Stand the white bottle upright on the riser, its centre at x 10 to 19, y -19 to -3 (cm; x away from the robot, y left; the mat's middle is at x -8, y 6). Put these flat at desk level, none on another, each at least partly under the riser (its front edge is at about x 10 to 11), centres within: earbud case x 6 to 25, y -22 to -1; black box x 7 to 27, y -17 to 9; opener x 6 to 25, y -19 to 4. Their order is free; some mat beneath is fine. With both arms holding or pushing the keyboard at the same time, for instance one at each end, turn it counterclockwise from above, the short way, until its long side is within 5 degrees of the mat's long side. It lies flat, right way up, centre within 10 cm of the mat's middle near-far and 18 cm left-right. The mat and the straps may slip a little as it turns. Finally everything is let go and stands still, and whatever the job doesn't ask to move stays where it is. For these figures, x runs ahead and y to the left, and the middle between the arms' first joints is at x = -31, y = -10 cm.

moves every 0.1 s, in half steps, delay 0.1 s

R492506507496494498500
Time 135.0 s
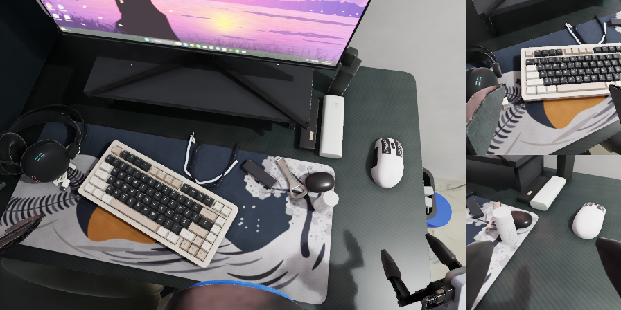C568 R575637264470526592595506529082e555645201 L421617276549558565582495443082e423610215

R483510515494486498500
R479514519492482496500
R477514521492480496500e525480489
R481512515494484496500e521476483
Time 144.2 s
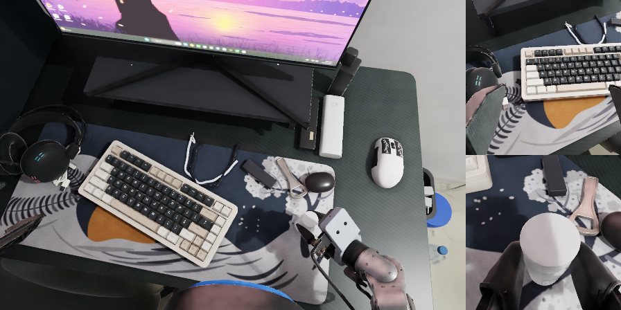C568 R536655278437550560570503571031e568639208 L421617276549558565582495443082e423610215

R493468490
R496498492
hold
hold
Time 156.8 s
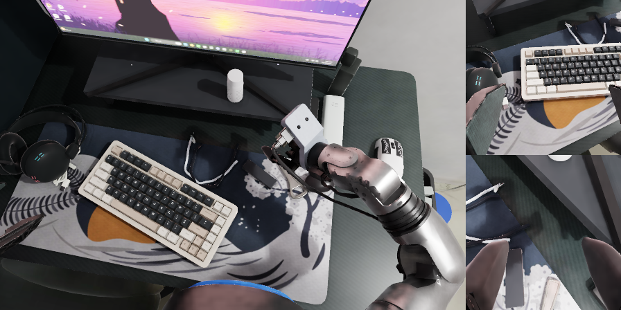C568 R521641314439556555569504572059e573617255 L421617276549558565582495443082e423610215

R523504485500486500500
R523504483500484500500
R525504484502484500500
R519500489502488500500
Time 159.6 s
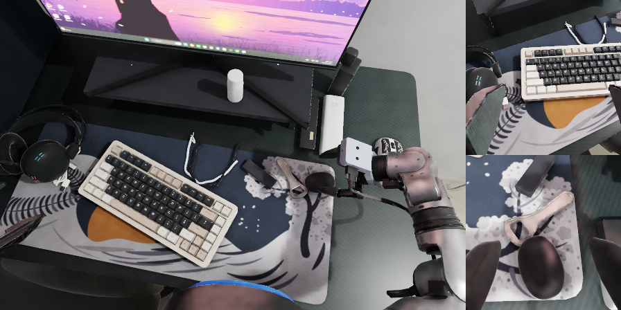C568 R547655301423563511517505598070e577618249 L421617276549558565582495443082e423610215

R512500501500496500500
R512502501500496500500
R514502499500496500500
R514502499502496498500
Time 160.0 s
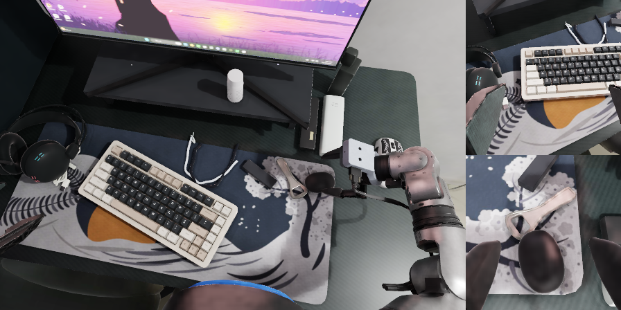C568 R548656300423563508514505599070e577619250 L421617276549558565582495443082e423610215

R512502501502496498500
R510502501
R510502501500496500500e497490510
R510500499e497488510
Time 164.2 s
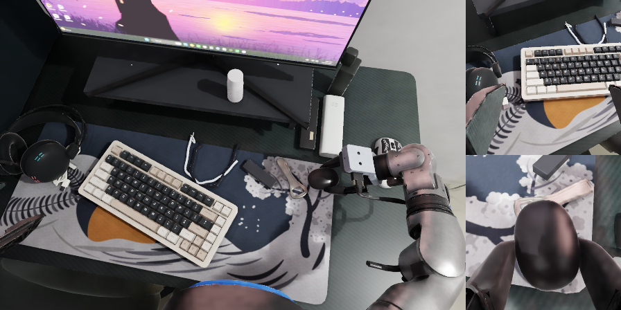C568 R549660299423563497500504600046e573618255 L421617276549558565582495443082e423610215

hold
R489500509500516500490
R481500515500530502490
R477502511498526502490
R471504512498528504490
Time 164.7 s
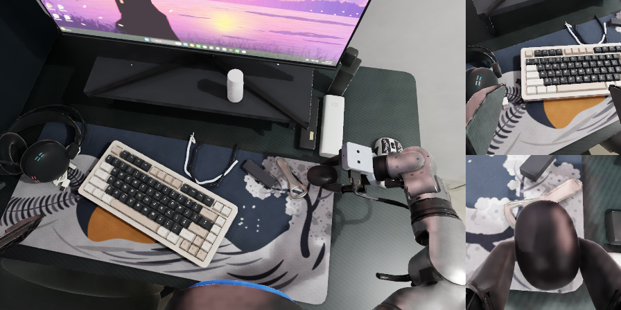C568 R548660300423564506511504599046e575617253 L421617276549558565582495443082e423610215

R471502518500534504490
R477502513500528502490
R473502512500530502490
R475500516502534502490
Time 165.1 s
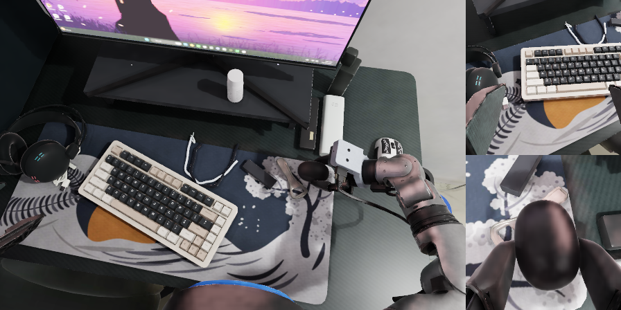C568 R544660303425563520529504596046e578615249 L421617276549558565582495443082e423610215

R479500513500528504490
R477498517502530504490
R477496521504536502490
R477496515502528502490
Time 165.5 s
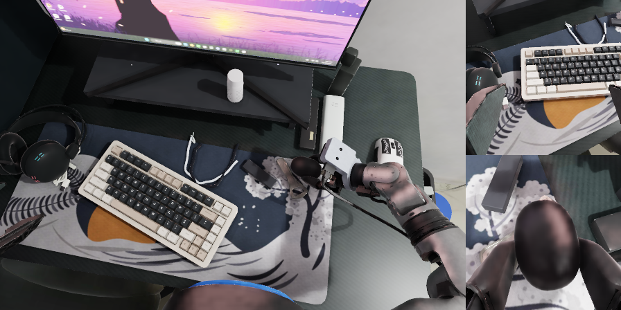C568 R540661306429562534547504588046e579614247 L421617276549558565582495443082e423610215

R477496515502530502490
R477496521504536502490
R477496515504528504490
R475496514504528502490
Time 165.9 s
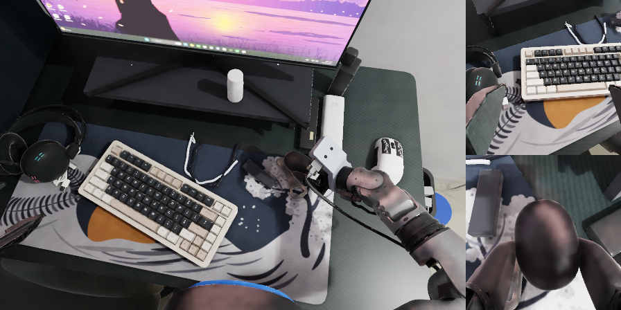C568 R537661308437561548563504577046e579615247 L421617276549558565582495443082e423610215

R475496520504534502490
R475494514502528502490
R479496517502530502490
R479496521504534502490e485536509
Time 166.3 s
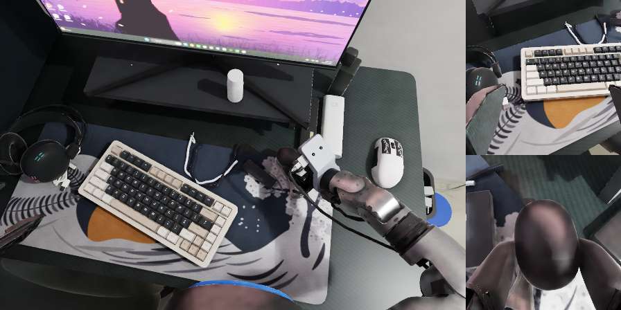C568 R533662311447561559577504564046e578617248 L421617276549558565582495443082e423610215

R479494517506528502490e485534509
R485492521506530500490
R484490527508534500490
R479494521506528502490
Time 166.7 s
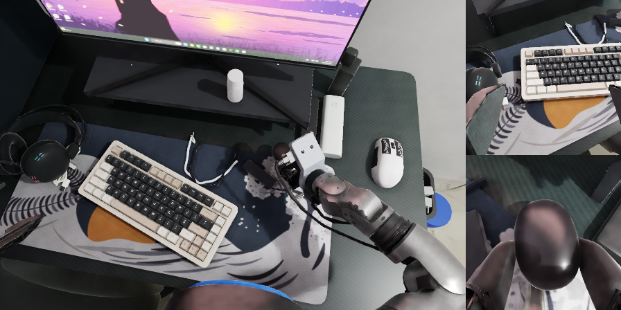C568 R530663313459560569587504548046e575622250 L421617276549558565582495443082e423610215

R485492523506530500490
R486494525506534500490
R486494525506530500490
R494494528506528500490
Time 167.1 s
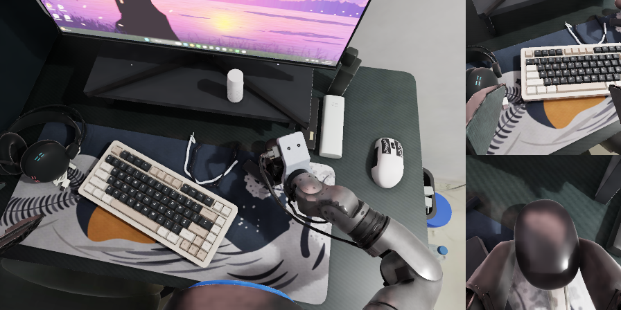C568 R526664316472560575595504532046e569628254 L421617276549558565582495443082e423610215

R496494530506526500490
R494496528506524500490
R496496526506522500490
R497496522506516500490
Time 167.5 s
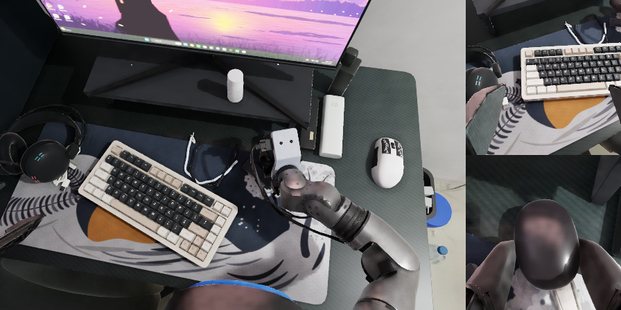C568 R525665320484560579598503517046e564631257 L421617276549558565582495443082e423610215

R499496520506512500490
R499496518506510500490
R499496520506508500490
R499494518506506500490
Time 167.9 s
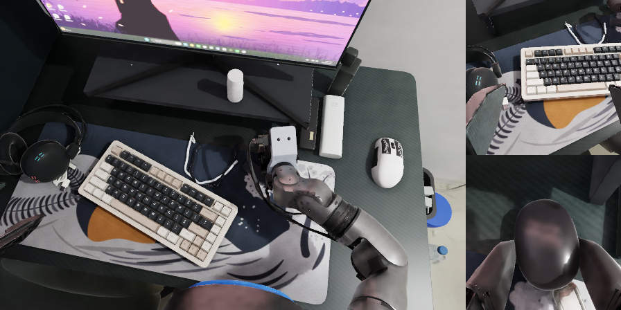C568 R525667322490560579599504509046e561632258 L421617276549558565582495443082e423610215

R497494518506506500490
R495494516506506500490e484512501
R495494516506506500490e484512501
R499492516506506498490
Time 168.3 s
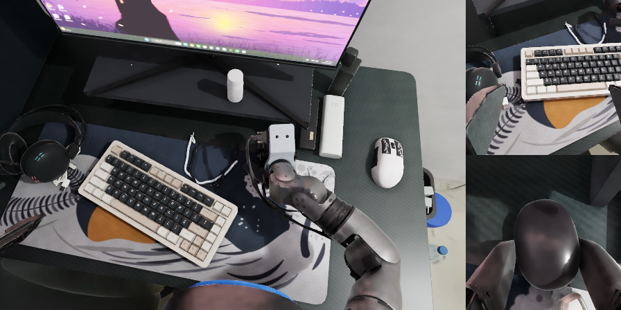C568 R524668324493560580600504506046e559633259 L421617276549558565582495443082e423610215

R501496514506506498490
R499496514506504498490
R499496514506504500490
R497498512504504500490
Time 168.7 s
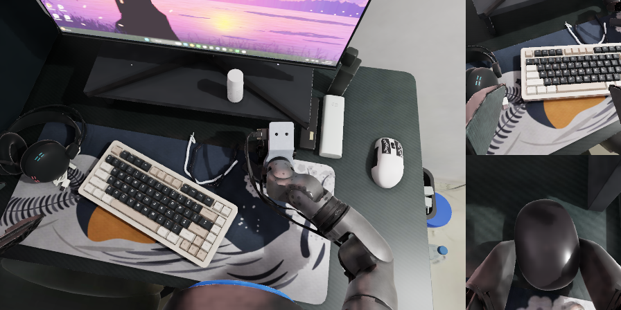C568 R525668326497559581600503502046e557634260 L421617276549558565582495443082e423610215

R497500510504504500490
R497502510502504498490
R497504510502504498490
R498504506
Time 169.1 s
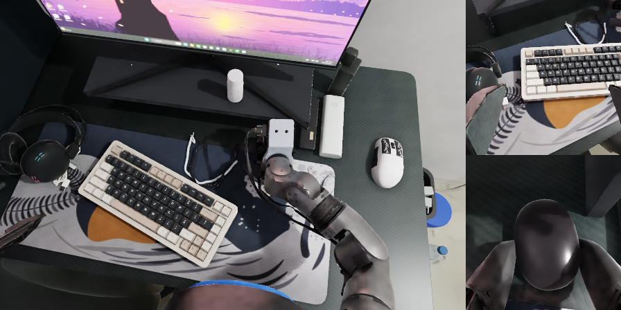C568 R525668328499558582600504498046e555634260 L421617276549558565582495443082e423610215

R498504500
R496502498
R496502498500500498514
R496504498500500498512
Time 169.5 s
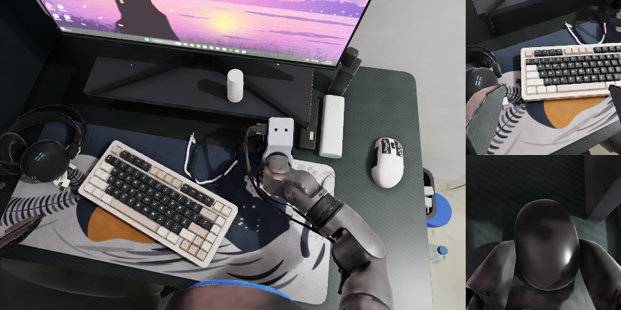C568 R525669329500557582600504497046e554634261 L421617276549558565582495443082e423610215

R496502498500498498509
R494496500
R494496500
R494496500
R494496500
R494496500
R494496500
R494496500
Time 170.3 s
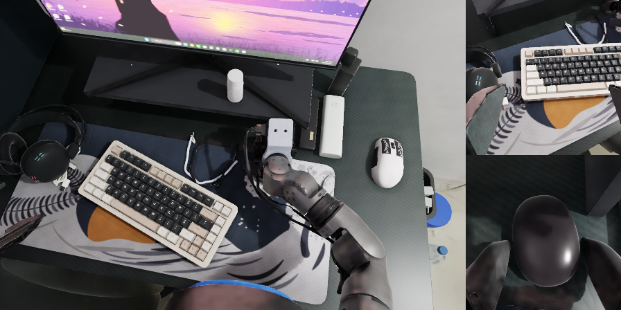C568 R525669328501558581600503497056e554635261 L421617276549558565582495443082e423610215

R496496500
R496496502
R496496502
R496496502
R496496502
R496496502
R496496502
R496496502
R496496502
R496496500
R498496500
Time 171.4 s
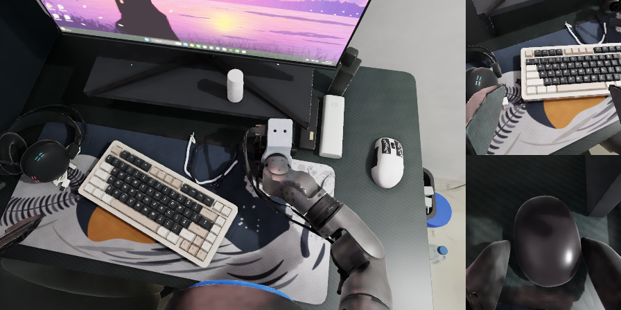C568 R525669328500558581600503497056e554635261 L421617276549558565582495443082e423610215

R496498500
hold
hold
R496458474
R491416449
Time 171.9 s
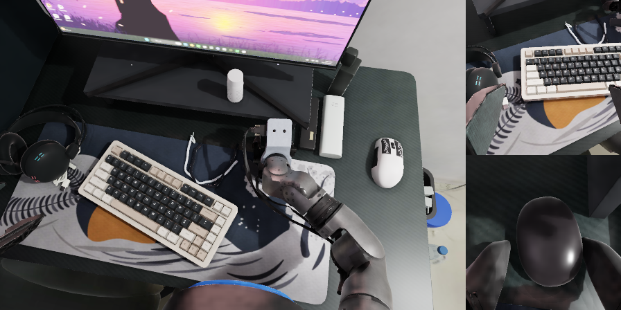C568 R525668328501557582600502498056e555635260 L421617276549558565582495443082e423610215

R481428445500484504500
R479466455500468504500
R486492463500460502500
R484496465500456502500
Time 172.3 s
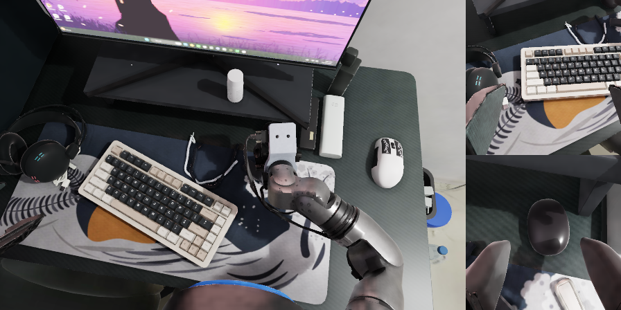C568 R524659321495557582600502505056e560633259 L421617276549558565582495443082e423610215

R482496465500456502500
R482500467500458502500
R487500477502470502500e519498481
R491500479502474502500e517498483
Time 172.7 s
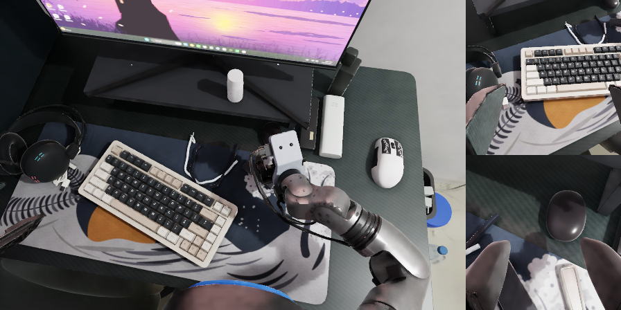C568 R522658315472557577595503532056e568630254 L421617276549558565582495443082e423610215

R493496482502474502500
R495492484502474500500
R495496482502476502495
R495500482500476502495
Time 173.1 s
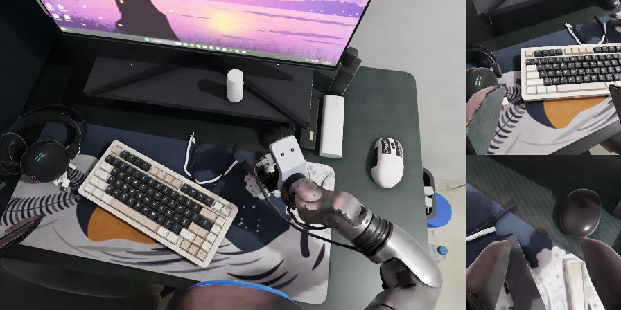C568 R520658311459556572588503547055e571628252 L421617276549558565582495443082e423610215

R495500482500478502500
R495498486500480500500
R497498486502482500500
R499500488502484500500
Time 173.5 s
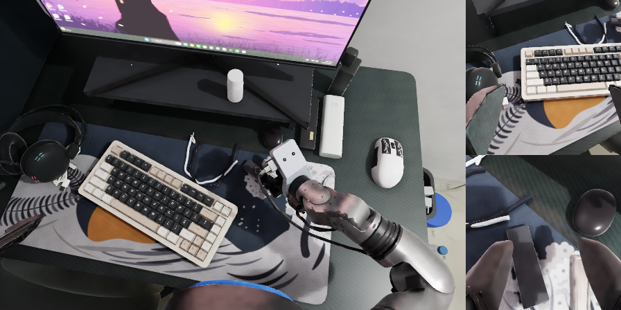C568 R519658308450556566581504559052e573626250 L421617276549558565582495443082e423610215

R499498490502486502500
R499498490500488502500
R499500490500488502500
R501500490500488502500
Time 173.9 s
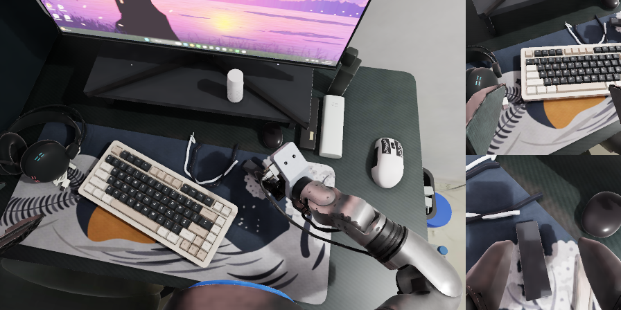C568 R519658306443555561575504566052e575625249 L421617276549558565582495443082e423610215

R501500490500488500500
R503500490500488500500
R501500490500488500500
R500498492502488502500
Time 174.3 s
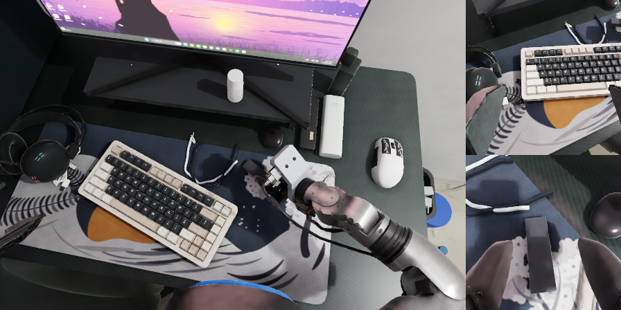C568 R518658304438555556569504572052e576624248 L421617276549558565582495443082e423610215

R501500490500488500500
R502500492500488500500
R504500494500492500500
R504498500
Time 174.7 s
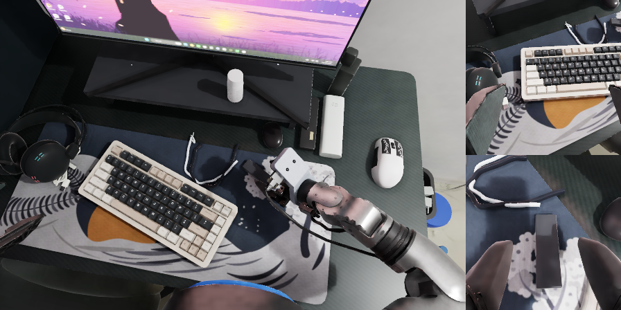C568 R517658302434555551563505577052e576623248 L421617276549558565582495443082e423610215

R504498502
R504500502
R504500502
R504500502
R504500502
R504500502
R504498502
R504500502
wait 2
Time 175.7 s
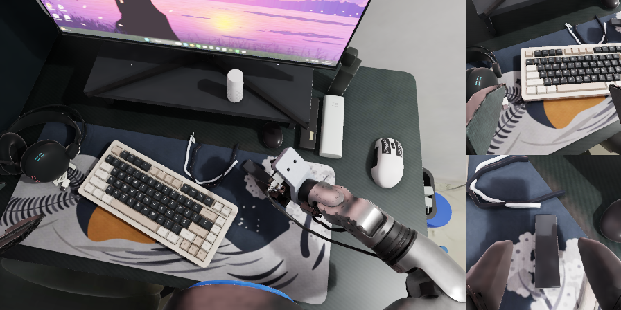C568 R518658303433554551562504578052e576622248 L421617276549558565582495443082e423610215

hold
hold
R500510502498500500490
R500522504498500498490
R498532506498498496494
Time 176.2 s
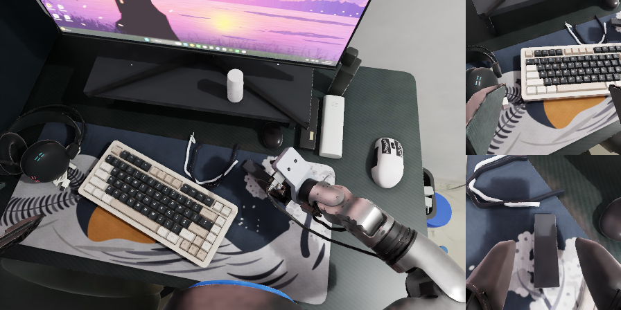C568 R518659303433555551563504578045e576623248 L421617276549558565582495443082e423610215

R496536504
R498534504496498496500
R498530502
R498530500
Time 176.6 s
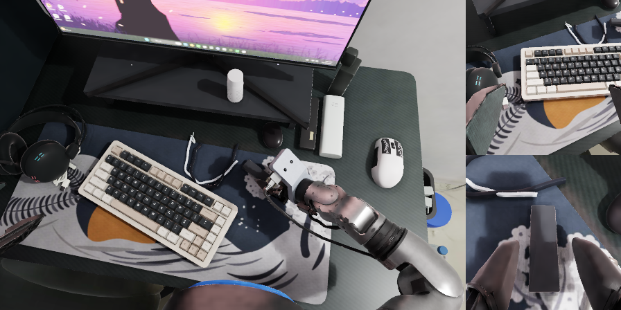C568 R518664304434557549562504578042e575625249 L421617276549558565582495443082e423610215

R498524500
R498524498
R498518498
R496510498
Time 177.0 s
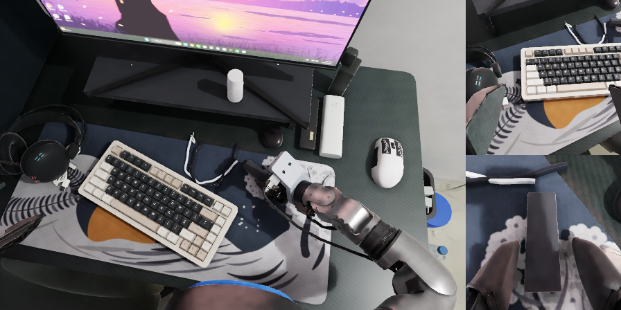C568 R518668304434557549562504578042e574627249 L421617276549558565582495443082e423610215

R496504498
R494502498500498500460
R494502498500498500460
R496502496500498500472
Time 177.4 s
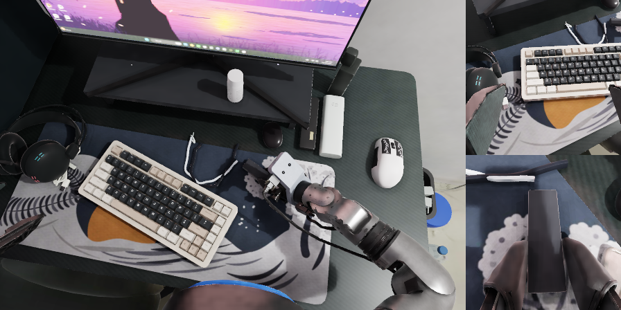C568 R518669304434557549562504578026e573628248 L421617276549558565582495443082e423610215

R496502498500498500476
R496502498500498500476
R496504498498498500476
R494474500
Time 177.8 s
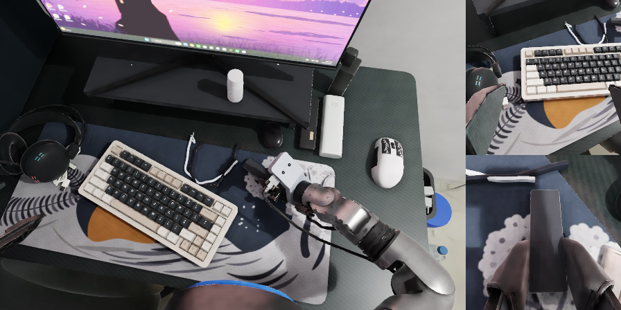C568 R518669304434557549562504578025e574627249 L421617276549558565582495443082e423610215

R490444501
R488448499
R490472497
R494494498e498508498
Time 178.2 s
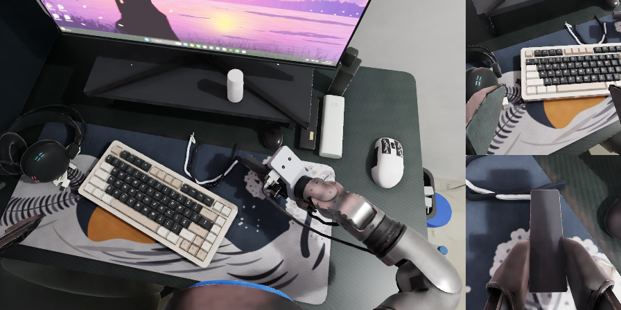C568 R517663304434558548561504579025e574625250 L421617276549558565582495443082e423610215

R498494502
R498494502
R498494502
R496496500
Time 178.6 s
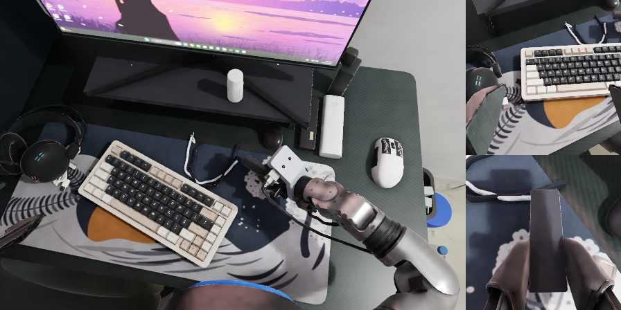C568 R517662304434558548562505578025e574625250 L421617276549558565582495443082e423610215

R496496500
R496496500
R496496500
R496496500
R496498500
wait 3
R495500512502516500490
R491500523502532500490
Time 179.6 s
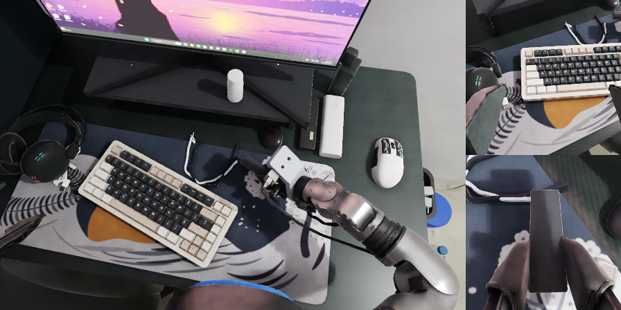C568 R516662305434557549562504578025e574626250 L421617276549558565582495443082e423610215

R493500518500528500490
R497504518498530500490
R497504524498536500490
R493504518498526502490
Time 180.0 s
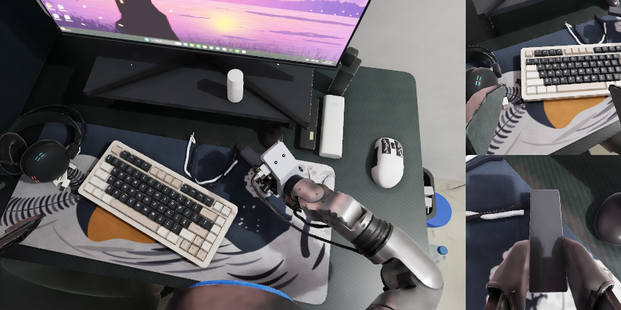C568 R515662309445556561575503566025e570629252 L421617276549558565582495443082e423610215

R501506520496530498490
R498504526498536498490
R495502520498528500490
R501502522500530498490
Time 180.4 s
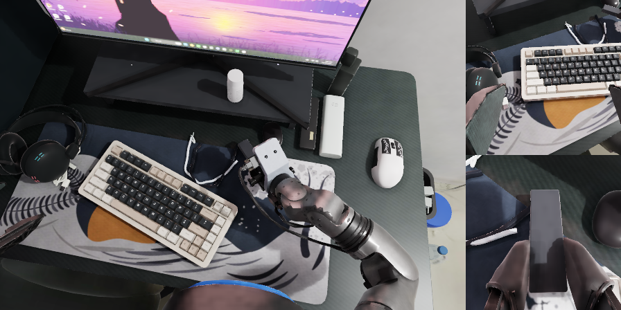C568 R513663312457557570586504551025e564634254 L421617276549558565582495443082e423610215

R498502526500536498490
R493500520500526500490
R499502522500530500490e457520507
R496500528500536500490e447520511
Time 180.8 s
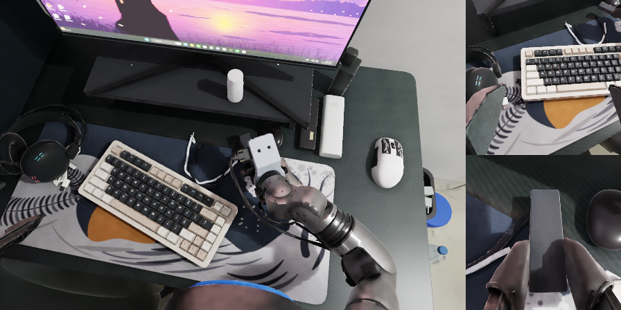C568 R512663316470557576594503534025e558637256 L421617276549558565582495443082e423610215

R493502520500528500490
R507506522500526494490
R500502526502526496490
R492502526500526498490
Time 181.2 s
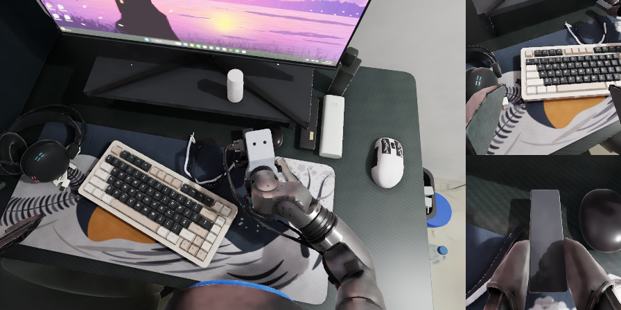C568 R511664320484558580599504517025e551640257 L421617276549558565582495443082e423610215

R497502520500520498490
R501504516502510498490
R497506516502504498490
R493506518502502498490
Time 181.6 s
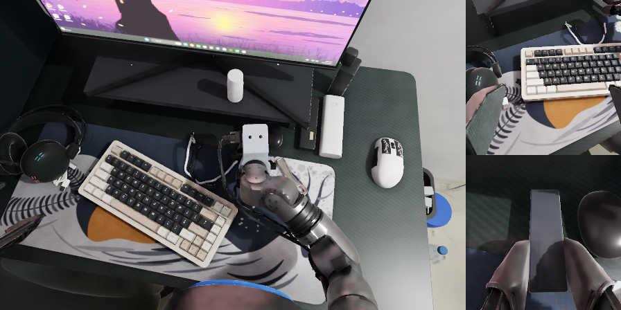C568 R512665323494559581600503505025e546640259 L421617276549558565582495443082e423610215

R491506515
R491506513502500498490
R489504511
R489502511504500498490
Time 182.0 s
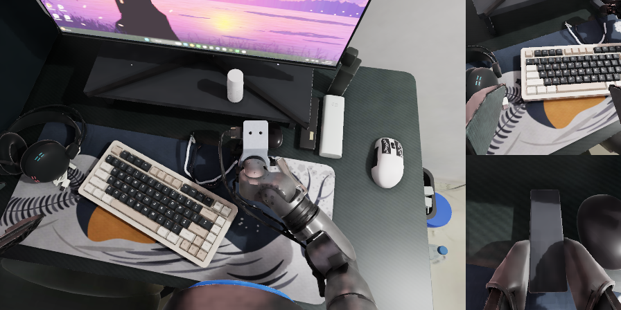C568 R512667326496559581600503502025e544639260 L421617276549558565582495443082e423610215

R489502509
R489500509
R489500509502498498490
R489500509
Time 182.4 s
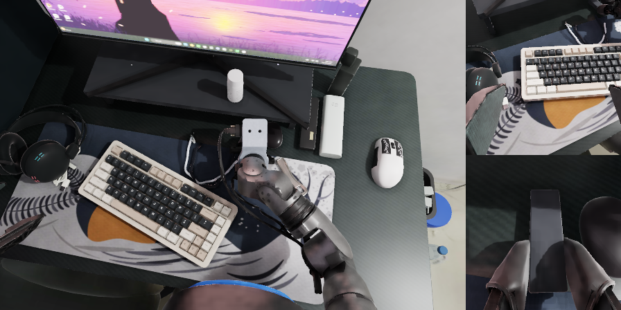C568 R512668328498558581600503500025e543639261 L421617276549558565582495443082e423610215

R489500509502498498490
R489500509
R489500509504500498490
R489500509
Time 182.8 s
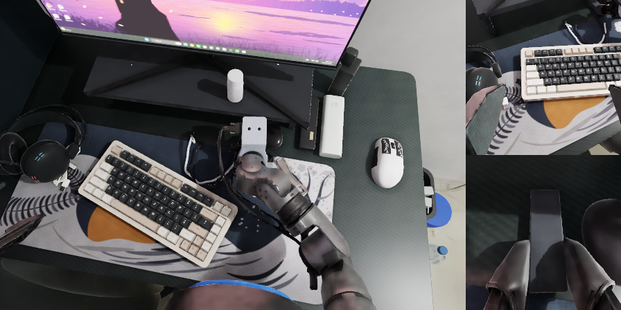C568 R512669329499559581600504499025e541638261 L421617276549558565582495443082e423610215

R489498509
R489498509
R490498507
R490498503
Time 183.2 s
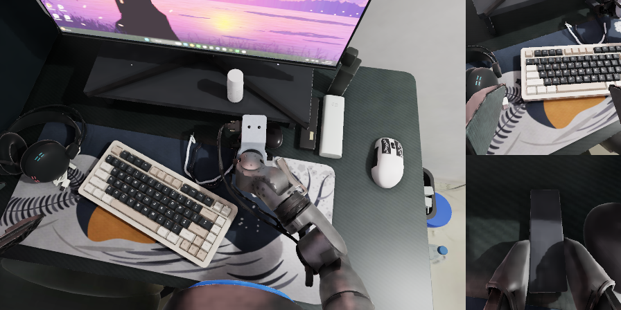C568 R512669331500558581600504497025e540638262 L421617276549558565582495443082e423610215

R490498501
R488498499502496496514
R488498499500496496514
R490496499502496496511
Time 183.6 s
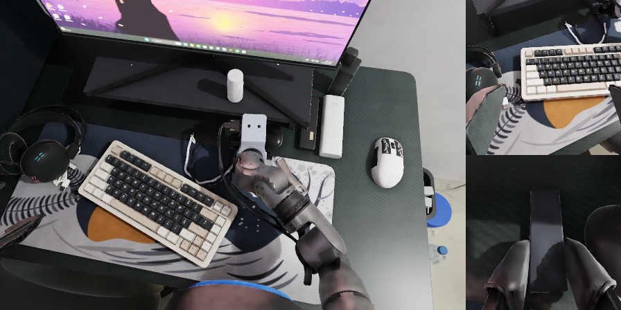C568 R512670331500558582600504497031e540637262 L421617276549558565582495443082e423610215

R490498499
R490496499
R490496499
R490496499
R490496497
R490496497
R488496497
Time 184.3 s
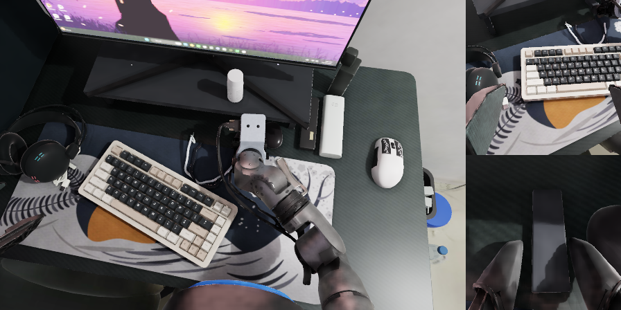C568 R511669331500558582600504498037e539637262 L421617276549558565582495443082e423610215

R488498497
R490498497
R490498497
R490498497
R490498497
R488498497
R488500497
R490498497
R490498497
R490498497
R490498497
R490498497
R490498497
R492498500
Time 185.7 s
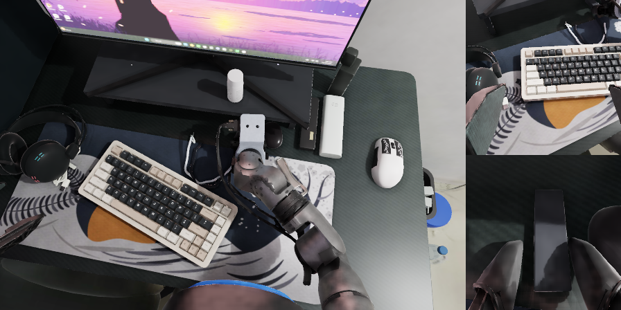C568 R511669331499558582600504498037e539637262 L421617276549558565582495443082e423610215

R494498500
hold
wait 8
R495458476
R493418449
